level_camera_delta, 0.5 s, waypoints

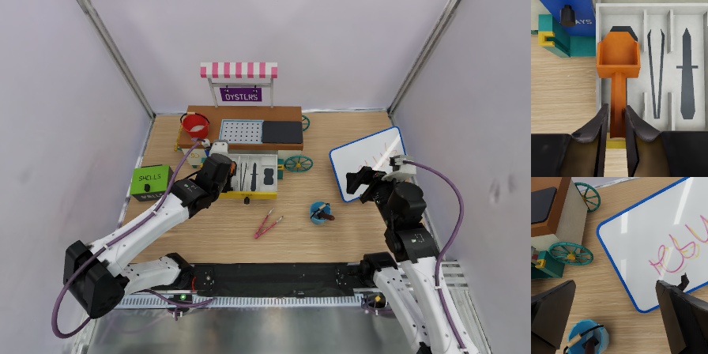R 283 639 372, -8 24 97, 96 27 1, 87. L -154 697 407, 3 62 78, 100 0 -4, 15. Camera 863, -2 86 51, 100 2 0

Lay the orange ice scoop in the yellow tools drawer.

R500500500500500500500 L503529500501500499485
